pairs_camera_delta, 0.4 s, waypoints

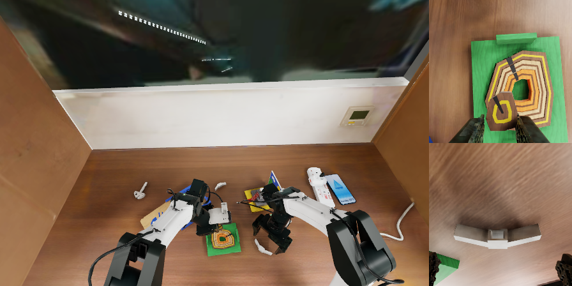R 198 375 783, -21 83 51, 72 48 -50, 87. L 7 322 794, 51 57 64, 3 73 -68, 21. Camera 882, -3 -69 -72

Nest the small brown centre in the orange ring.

R: position x=+0 y=+0 z=+0 rotation rx=-0.1 ry=+0.0 rz=+0.0 grip=+1 | L: position x=+14 y=+28 z=+0 rotation rx=+0.0 ry=+6.3 rz=+4.3 grip=-11
